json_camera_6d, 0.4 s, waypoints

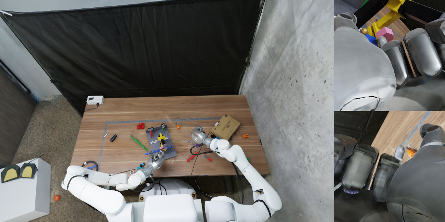R 227 138 1328, 26 -47 84, 96 20 -19, 36, tips -44 -142 232, -41 -187 234, -13 -144 130, 6 -146 130, 25 -150 123. L -74 283 1335, -11 -73 67, 99 -9 7, 47, tips -40 135 237, -39 190 237, -12 143 138, 9 144 134, 28 149 125. Camera 1391, -2 -56 -83
{"right": {"position": [0.227, 0.138, 1.328], "rotation": [0.081, -0.861, -0.502, 0.961, 0.202, -0.190], "gripper": 0.036, "thumb": [-0.044, -0.142, 0.232], "index": [-0.041, -0.187, 0.234], "middle": [-0.013, -0.144, 0.130], "ring": [0.006, -0.146, 0.130], "little": [0.025, -0.150, 0.123]}, "left": {"position": [-0.074, 0.283, 1.335], "rotation": [-0.006, -0.677, -0.736, 0.994, -0.087, 0.073], "gripper": 0.047, "thumb": [-0.040, 0.135, 0.237], "index": [-0.039, 0.190, 0.237], "middle": [-0.012, 0.143, 0.138], "ring": [0.009, 0.144, 0.134], "little": [0.028, 0.149, 0.125]}}

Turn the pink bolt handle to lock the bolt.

{"right": {"position": [0.228, 0.138, 1.328], "rotation": [0.082, -0.861, -0.501, 0.961, 0.201, -0.189], "gripper": 0.039, "thumb": [-0.043, -0.142, 0.232], "index": [-0.041, -0.187, 0.234], "middle": [-0.013, -0.144, 0.130], "ring": [0.006, -0.146, 0.130], "little": [0.025, -0.150, 0.123]}, "left": {"position": [-0.076, 0.277, 1.335], "rotation": [-0.011, -0.669, -0.743, 0.994, -0.091, 0.068], "gripper": 0.050, "thumb": [-0.040, 0.135, 0.237], "index": [-0.039, 0.190, 0.237], "middle": [-0.012, 0.143, 0.138], "ring": [0.009, 0.144, 0.134], "little": [0.028, 0.149, 0.125]}}
